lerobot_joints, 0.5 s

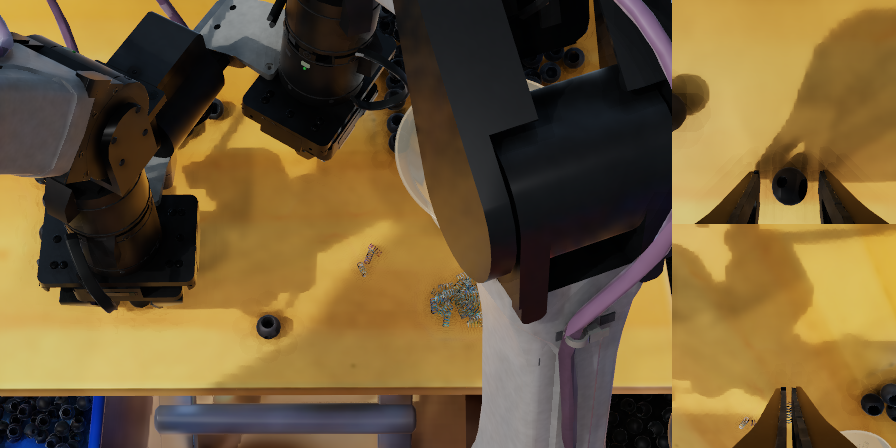R joints 21 105 72 -52 -5 -39, 318 -52 68, 4 12 -99, 87 -49 -2, 2. L joints -30 93 44 -39 -2 -31, 219 72 16, 4 1 -100, 2 -100 -1, 30. Camera -150 -74 755, 50 0 -87, 0 -100 0
{"right_j1.pos": 20.9, "right_j2.pos": 105.2, "right_j3.pos": 71.8, "right_j4.pos": -51.9, "right_j5.pos": -5.3, "right_j6.pos": -39.4, "right_grip.pos": 3, "left_j1.pos": -29.8, "left_j2.pos": 92.9, "left_j3.pos": 44.4, "left_j4.pos": -39.3, "left_j5.pos": -1.5, "left_j6.pos": -30.6, "left_grip.pos": 34}

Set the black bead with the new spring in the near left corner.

{"right_j1.pos": 20.7, "right_j2.pos": 104.1, "right_j3.pos": 71.2, "right_j4.pos": -51.4, "right_j5.pos": -5.6, "right_j6.pos": -38.9, "right_grip.pos": 0, "left_j1.pos": -29.9, "left_j2.pos": 92.7, "left_j3.pos": 44.6, "left_j4.pos": -39.2, "left_j5.pos": -1.7, "left_j6.pos": -30.9, "left_grip.pos": 34}
